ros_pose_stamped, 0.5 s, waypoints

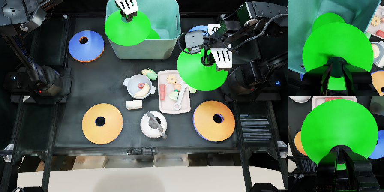R -23 -208 272, 0 12 -99, 100 6 1, 5. L 176 72 271, 5 -10 -99, -93 -37 -1, 13. Camera -318 18 814, 31 -1 -95, -1 -100 1
right_pose: {position: {x: -0.0228, y: -0.2082, z: 0.2722}, orientation: {x: -0.686, y: -0.725, z: -0.042, w: 0.041}}
right_gripper: {position: 0.0053}
left_pose: {position: {x: 0.1758, y: 0.0719, z: 0.2709}, orientation: {x: 0.828, y: -0.559, z: 0.047, w: 0.027}}
left_gripper: {position: 0.0134}

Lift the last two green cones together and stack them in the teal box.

right_pose: {position: {x: -0.0050, y: -0.1955, z: 0.2721}, orientation: {x: -0.702, y: -0.710, z: -0.043, w: 0.041}}
right_gripper: {position: 0.0451}
left_pose: {position: {x: 0.2288, y: 0.0515, z: 0.2616}, orientation: {x: 0.857, y: -0.513, z: 0.054, w: 0.026}}
left_gripper: {position: 0.0449}
